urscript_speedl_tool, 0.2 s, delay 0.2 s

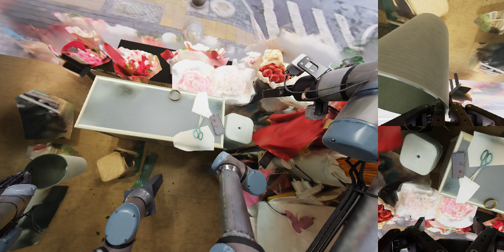R 367 363 252, -9 89 45, -98 1 -22, 87. L -752 694 -67, -8 66 75, -100 -6 -6, 7. Camera 773, 10 96 27, 99 -11 0

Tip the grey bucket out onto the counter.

speedl(in_tool([0.000, 0.000, 0.000, 0.00, 0.00, 0.00]), a=5) # right
rq_move(0) # right
speedl(in_tool([-0.204, -0.033, -0.114, -0.40, 0.02, -0.11]), a=5) # left
rq_move(255) # left
